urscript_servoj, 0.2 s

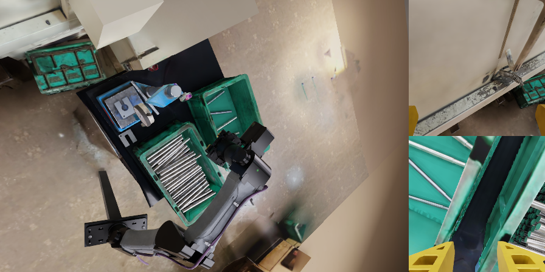R joints -38 121 125 -85 5 90, 336 -585 182, 7 -16 -99, -79 60 -15, 31. L joints 19 52 64 -47 15 10, 274 361 302, 84 2 -55, 2 -100 -1, 93. Camera 447 -201 852, -12 -45 -88, 5 -89 45
servoj([-0.6566, 2.1122, 2.1786, -1.4840, 0.0791, 1.5662]) # right
rq_move(170) # right
servoj([0.3338, 0.9031, 1.1219, -0.8197, 0.2578, 0.1820]) # left
rq_move(0) # left

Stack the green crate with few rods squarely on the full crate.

servoj([-0.6892, 2.1894, 2.2476, -1.5343, 0.1028, 1.7378]) # right
rq_move(168) # right
